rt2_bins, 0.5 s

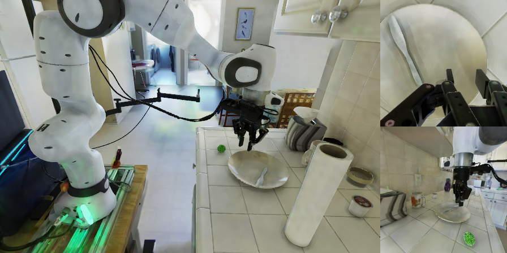R 556 91 101, -4 -5 -100, -66 75 -1, 35. Camera 341 -504 490, 1 89 -46, 100 -1 1

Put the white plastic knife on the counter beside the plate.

0 151 99 128 122 135 155 153
